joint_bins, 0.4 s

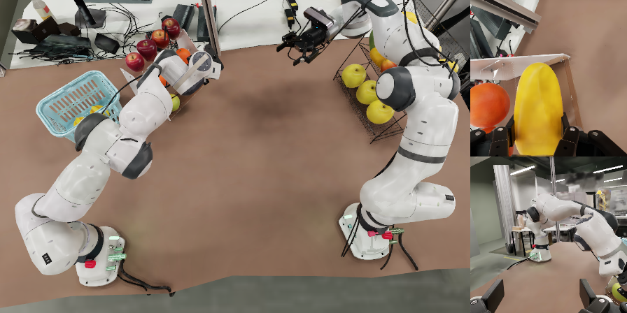R joints -11 43 15 -75 64 68 -116, 572 -260 370, -53 85 -7, 85 52 -8, 89. L joints -59 57 33 -72 7 145 9, 735 102 140, 58 15 -80, -66 -49 -57, 54. Camera -160 -21 1158, 40 -2 -92, -9 -100 -2

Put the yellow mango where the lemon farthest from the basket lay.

128 128 128 128 128 128 128 255 134 138 127 137 127 132 129 38
